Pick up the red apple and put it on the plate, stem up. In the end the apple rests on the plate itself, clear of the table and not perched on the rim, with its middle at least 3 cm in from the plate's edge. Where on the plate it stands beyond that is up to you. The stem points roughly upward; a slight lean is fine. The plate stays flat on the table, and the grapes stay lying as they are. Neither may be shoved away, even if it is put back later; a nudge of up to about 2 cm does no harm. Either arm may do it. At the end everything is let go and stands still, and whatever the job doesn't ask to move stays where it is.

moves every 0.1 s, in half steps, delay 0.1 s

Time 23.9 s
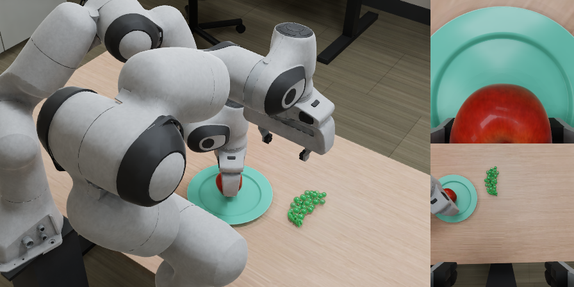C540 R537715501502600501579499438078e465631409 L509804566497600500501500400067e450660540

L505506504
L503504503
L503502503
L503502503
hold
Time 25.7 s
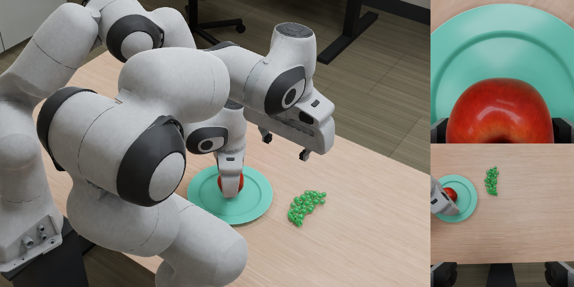C540 R537715501502600501579499438078e465631409 L509806567499600500501500400078e450661541

L507494499
L506480500
L506468500
L504436500
L503408499
L496382499
L491366496
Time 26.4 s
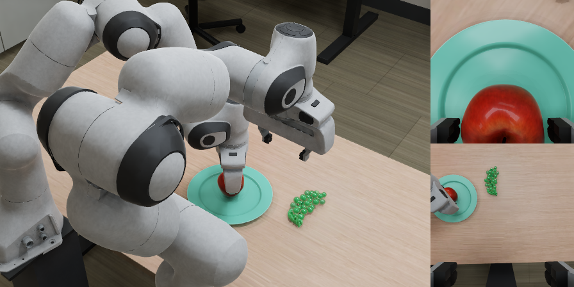C540 R537715501502600501579499438078e465631409 L511800567500600501501501400078e448658540

L483372493
L480386492
L478416491
L480442492
L481468493
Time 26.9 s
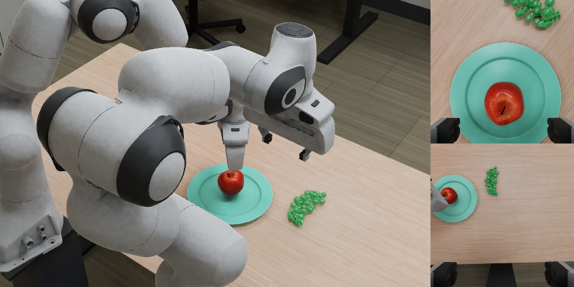C540 R537715501502600501579499438078e465631409 L512781567500600501501501400078e439646536

L483482493
L485490494
L487492495
L489490496
L489490496
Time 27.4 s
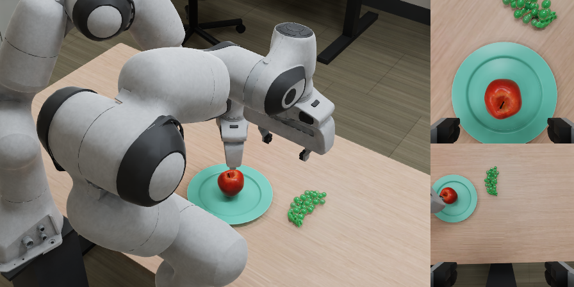C540 R537715501502600501579499438078e465631409 L511779567500600501501501400078e437644535

L491490496
L493490497
L496494499
hold
hold
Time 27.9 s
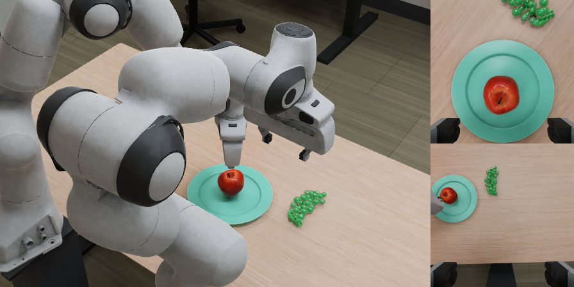C540 R537715501502600501579499438078e465631409 L510777566499600500501500400078e436643535

hold
hold
hold
hold
hold
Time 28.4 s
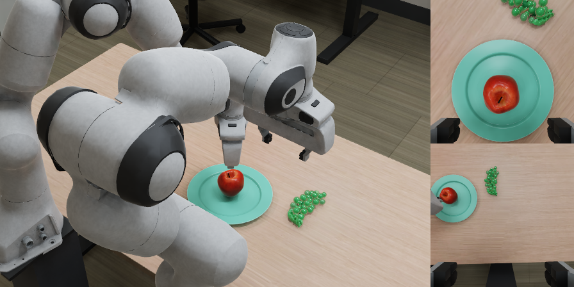C540 R537715501502600501579499438078e465631409 L510777566499600501501501400078e436643535

hold
hold
hold
hold
hold
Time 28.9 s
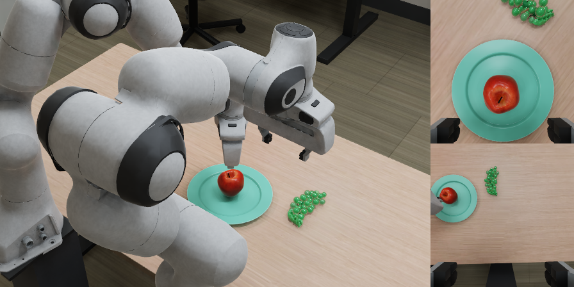C540 R537715501502600501579499438078e465631409 L510777566499600501501501400078e436643535

hold
hold
hold
hold
hold
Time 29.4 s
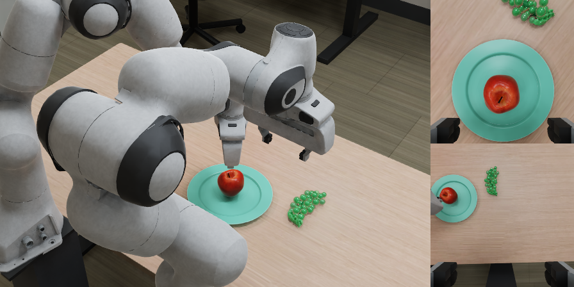C540 R537715501502600501579499438078e465631409 L510777566499600501501501400078e436643535

done
